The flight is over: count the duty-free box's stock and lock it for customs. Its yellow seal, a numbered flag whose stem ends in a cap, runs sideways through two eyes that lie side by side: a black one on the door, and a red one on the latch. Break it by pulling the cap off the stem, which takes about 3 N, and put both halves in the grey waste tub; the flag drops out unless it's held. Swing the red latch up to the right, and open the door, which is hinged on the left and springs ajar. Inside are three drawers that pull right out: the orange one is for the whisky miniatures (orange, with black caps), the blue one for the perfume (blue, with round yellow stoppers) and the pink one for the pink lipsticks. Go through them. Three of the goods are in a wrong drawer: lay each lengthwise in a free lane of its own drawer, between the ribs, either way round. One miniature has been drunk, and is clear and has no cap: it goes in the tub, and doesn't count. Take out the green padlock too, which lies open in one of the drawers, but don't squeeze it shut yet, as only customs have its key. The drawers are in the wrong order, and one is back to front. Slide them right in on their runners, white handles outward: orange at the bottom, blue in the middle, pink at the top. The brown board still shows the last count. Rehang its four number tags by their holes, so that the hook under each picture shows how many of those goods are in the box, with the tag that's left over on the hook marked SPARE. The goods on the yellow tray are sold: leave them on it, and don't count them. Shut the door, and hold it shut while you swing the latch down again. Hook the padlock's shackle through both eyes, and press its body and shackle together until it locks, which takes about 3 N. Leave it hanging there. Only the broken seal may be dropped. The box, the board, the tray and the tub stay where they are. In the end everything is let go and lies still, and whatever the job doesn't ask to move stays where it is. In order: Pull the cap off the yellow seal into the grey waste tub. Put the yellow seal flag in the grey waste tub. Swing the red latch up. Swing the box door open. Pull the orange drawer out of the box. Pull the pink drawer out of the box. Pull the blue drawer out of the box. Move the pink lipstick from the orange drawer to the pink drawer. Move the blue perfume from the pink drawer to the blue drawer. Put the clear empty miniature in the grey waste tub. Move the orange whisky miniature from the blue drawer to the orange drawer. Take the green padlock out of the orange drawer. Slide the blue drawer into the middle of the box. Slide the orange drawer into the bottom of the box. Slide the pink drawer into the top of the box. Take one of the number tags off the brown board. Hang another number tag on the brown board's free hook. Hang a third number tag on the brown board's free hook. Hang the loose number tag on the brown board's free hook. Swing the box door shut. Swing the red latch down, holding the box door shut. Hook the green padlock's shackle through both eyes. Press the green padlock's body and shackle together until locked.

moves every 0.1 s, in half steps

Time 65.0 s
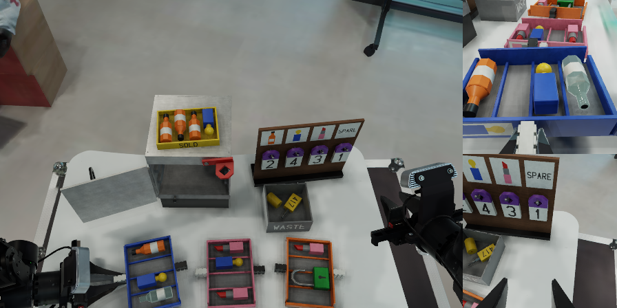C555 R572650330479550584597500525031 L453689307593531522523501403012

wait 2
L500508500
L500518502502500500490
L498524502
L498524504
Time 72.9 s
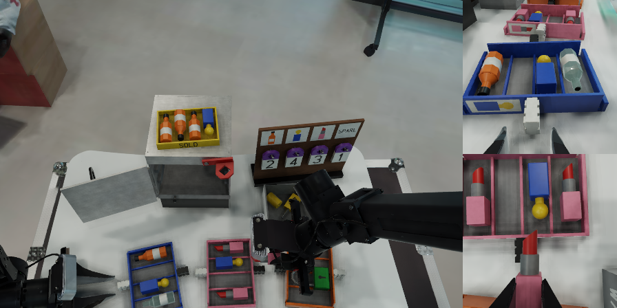C555 R520686315452587501499498600018 L446693305593531521523499403030

R394506466500494506490
R423510472498498504490
R445506479496498504490
R470500490
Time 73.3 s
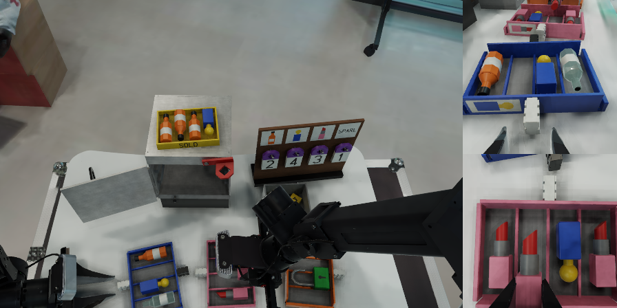C555 R508688309452588498495500600017 L446693305593531521523499403030

R484496497
R490494503
R490494503
R492492502
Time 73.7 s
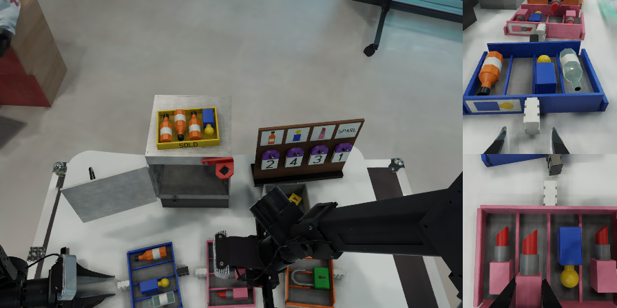C555 R507688309452587498496500600018 L446693305593531521523499403030

R494494500
R494496500
R494496498
R496496498
hold
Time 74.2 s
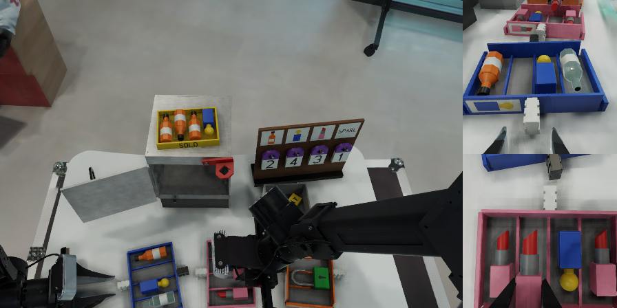C555 R506688309451587498495500600018 L446693305593531521523499403030

hold
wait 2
R498510504502500502490
R494520506504502504490
R494530504
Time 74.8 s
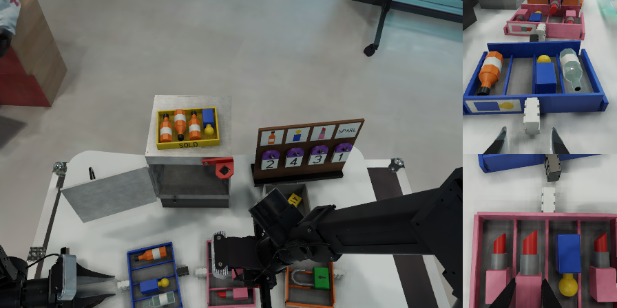C555 R506690310449586499496499600018 L446693305593531521523499403030

R498532504
R502530500498500498490
R504530496
R504520498
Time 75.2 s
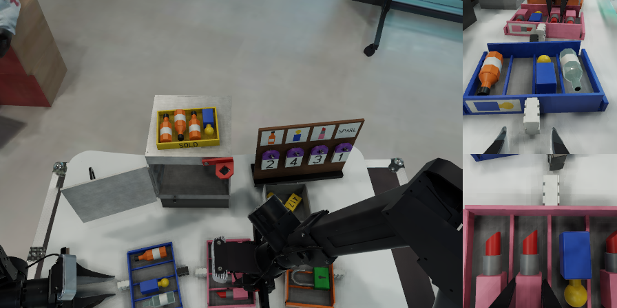C555 R506695309449586498496500600018 L446693305593531521523499403030

R502510500
R500504500500500498514
R502504500500500498510
R502504498500500498507
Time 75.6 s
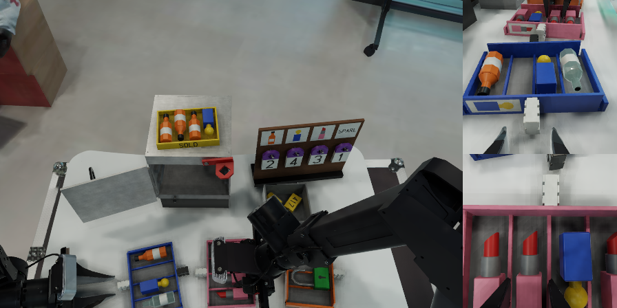C555 R506695309449586498496499600027 L446693305593531521523499403030

R504504498
R504504500
R502504500
hold
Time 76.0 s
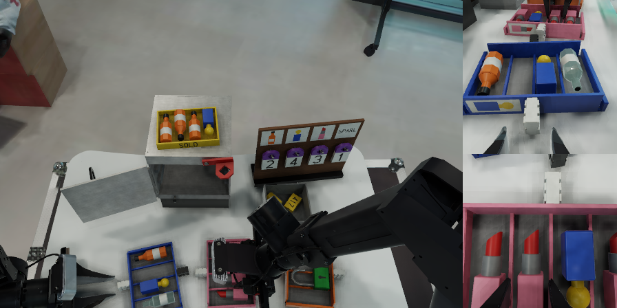C555 R506696309450586498496500600027 L446693305593531521523499403030

hold
hold
hold
R504484496498498498500
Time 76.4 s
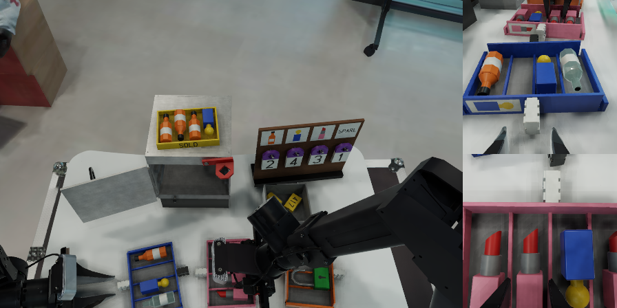C555 R506696309450587498496500600027 L446693305593531521523499403030

R507466490496498498500
R504458508
R501460526
R500466540500500502500
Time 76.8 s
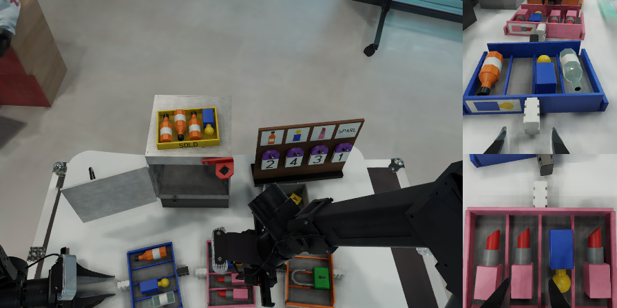C555 R507689313451587498496500600027 L446693305593531521523499403030

R498468544502500504500
R497480526
R498492504
R498498494
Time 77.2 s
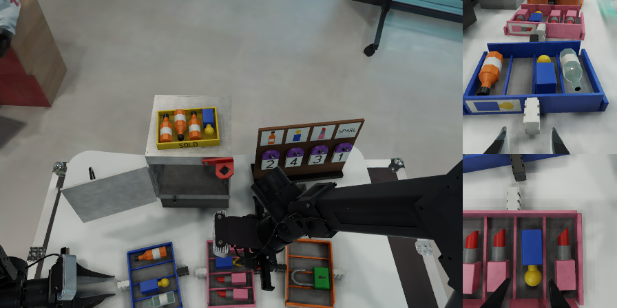C555 R507686318451587500497499600027 L446693305593531521523499403030

R498498496
R496498496
R496498496
hold
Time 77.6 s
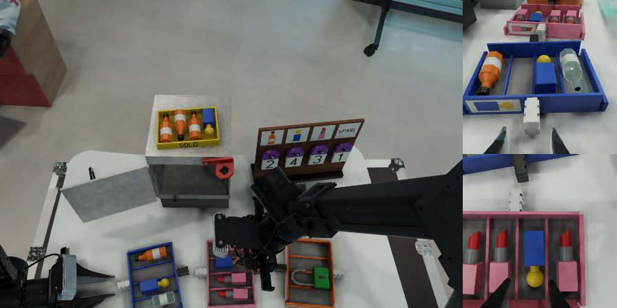C555 R506686317450587499496499600027 L446693305593531521523499403030

hold
hold
hold
R490512503500494500500
R480522507502490502500
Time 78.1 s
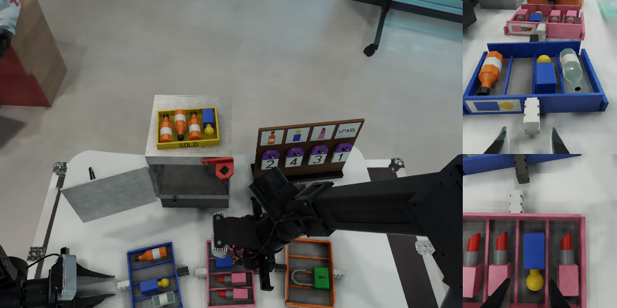C555 R505687317450587497494500600027 L446693305593531521523499403030

R476534507504490502500
R472536508504492502500
R476534505
R480530499500498500500
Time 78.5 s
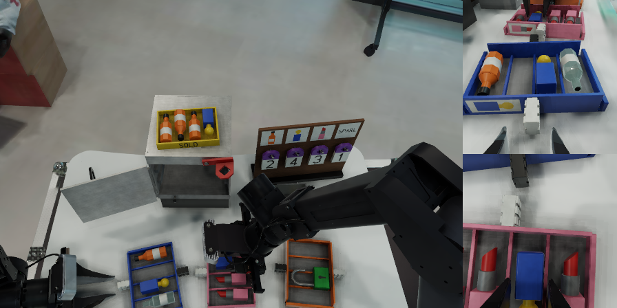C555 R502694318450586495490500599027 L446693305593531521523499403030

R488518499
R494506502
hold
hold
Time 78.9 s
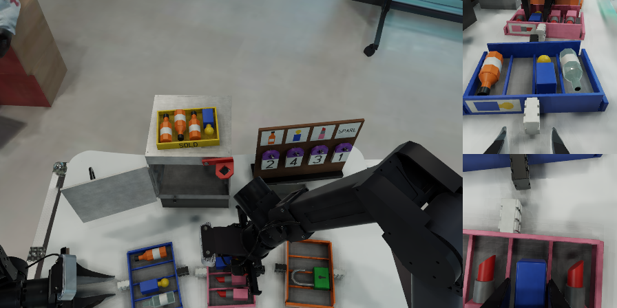C555 R500696317450586494489500599027 L446693305593531521523499403030

R500500502502502500474
R500500502502502500474
R502500502500502498482
R502500500500500498482
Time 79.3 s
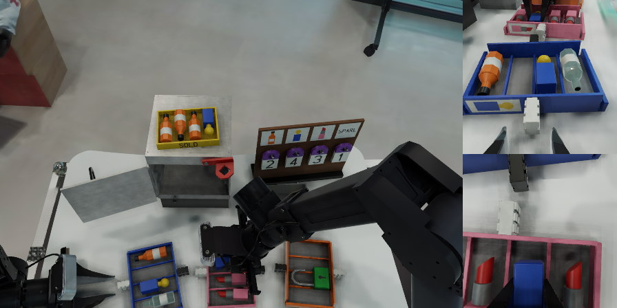C555 R500696317450586495490500599020 L446693305593531521523499403030

R502500500500500498482
hold
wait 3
R504486498
R508470494498500496490
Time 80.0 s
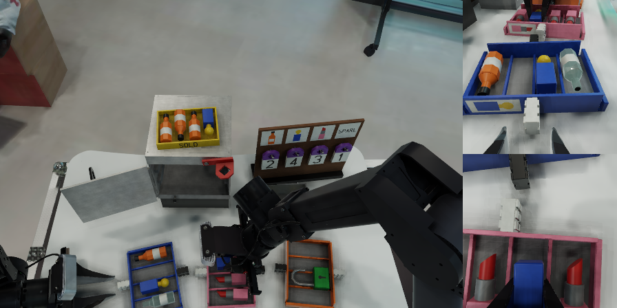C555 R501695317451587495490500599020 L446693305593531521523499403030

R502454496
R498446500502498500490
R482460493508492502490
R467476486512488503490
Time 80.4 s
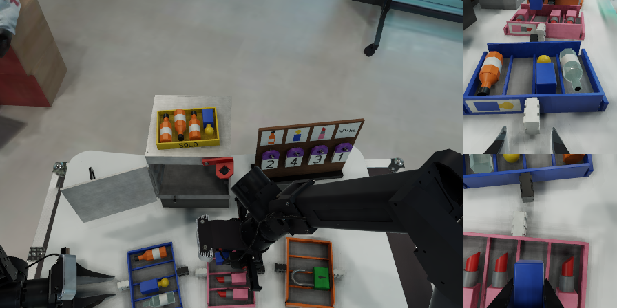C555 R499687316452588496487498599020 L446693305593531521523499403030

R439488483506486502490
R414488491502488502490
R394492494498490502490
R388498492494494500490
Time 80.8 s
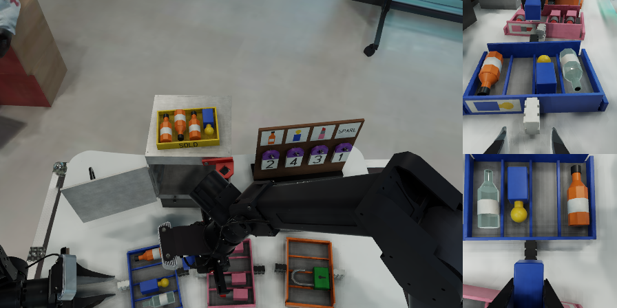C555 R482685314452587493478496597019 L446693305593531521523499403030

R392504494492498500490
R400512495492500500490
R426512494494500502490
R446508495
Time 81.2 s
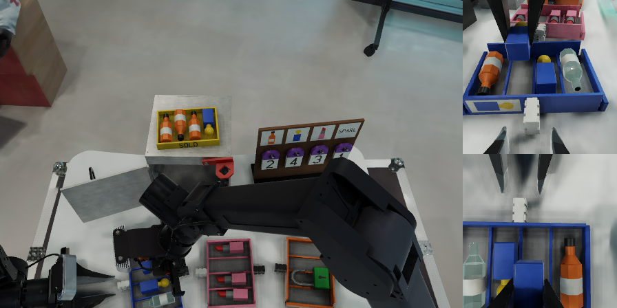C555 R464687313452587489476499597019 L446693305593531521523499403030

R472502500
R488500501
hold
R496500502
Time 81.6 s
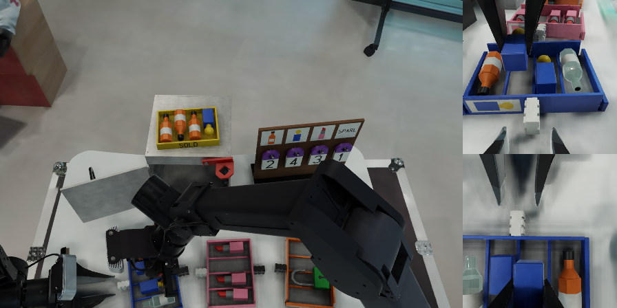C555 R462687313452587489477500597019 L446693305593531521523499403030

hold
hold
hold
hold
hold
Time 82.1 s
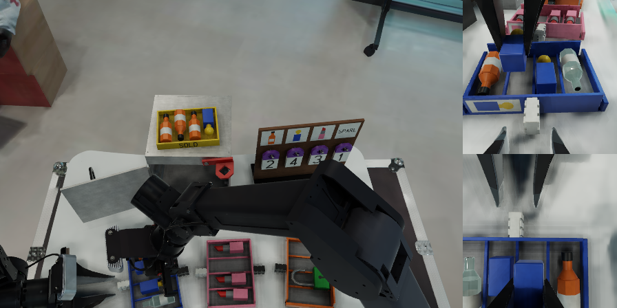C555 R462687313451587489477500597019 L446693305593531521523499403030

R498510502
R496520504502500504490
R498528502
R500530500
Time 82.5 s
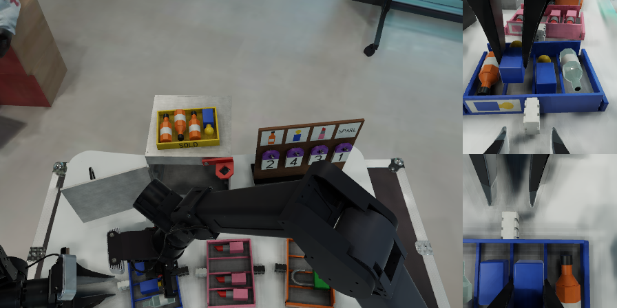C555 R461691313450586490477498597019 L446693305593531521523499403030

R504530498498500498490
R506530498
R504518498
R502506498
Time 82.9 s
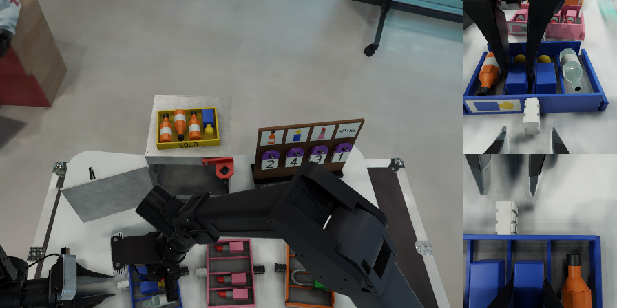C555 R462696313451587489478499597019 L446693305593531521523499403030

R500500498500498500514
R502500498500498500510
R502500498500498500507
hold
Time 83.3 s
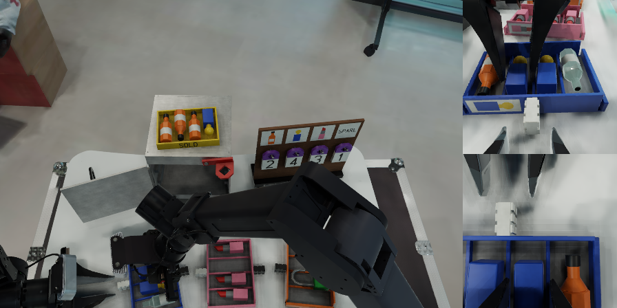C555 R462696313451586489477499597028 L446693305593531521523499403030

hold
hold
hold
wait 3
R504486498498502498500
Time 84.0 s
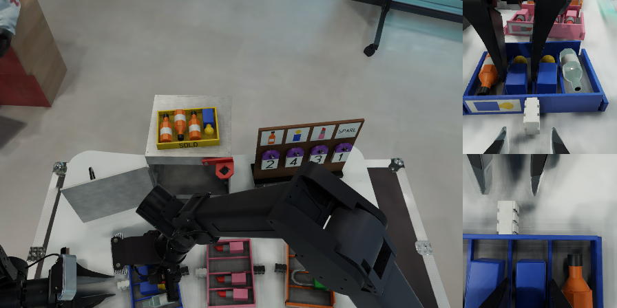C555 R462696313451587489477500597028 L446693305593531521523499403030

R508472498498502496500
R519466489503502490500
R527470479505504484500
R545474454507504474500
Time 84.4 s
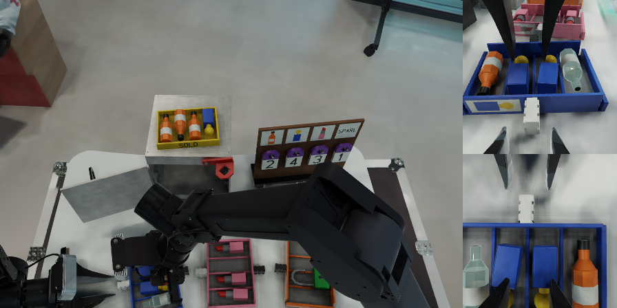C555 R466690309457590490477501597028 L446693305593531521523499403030

R557472439508502468500
R543472446507500476500
R526476463505500486500
R513488485504502492500
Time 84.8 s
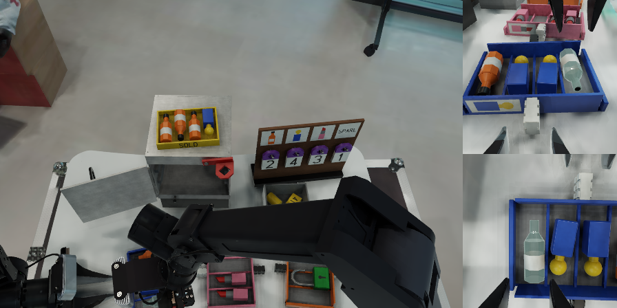C555 R473685299469595491476501597028 L446693305593531521523499403030

R506496498504504496500
R504500504
R502498504
R498496506
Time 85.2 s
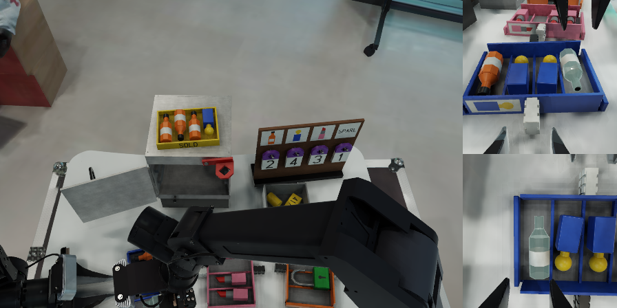C555 R474685299470595491476501597028 L446693305593531521523499403030

R498496506
R498498504
R498498502
hold
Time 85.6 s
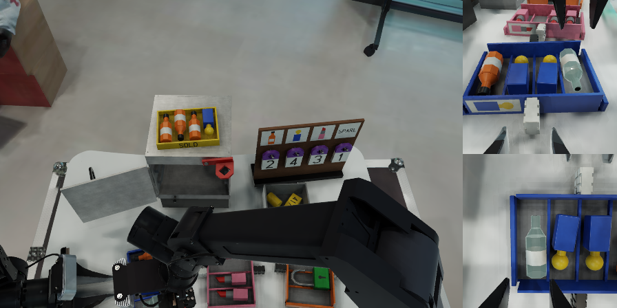C555 R473685299470595493477500597028 L446693305593531521523499403030

hold
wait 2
R492512504500498502500
R484526505502496504500
R480542503
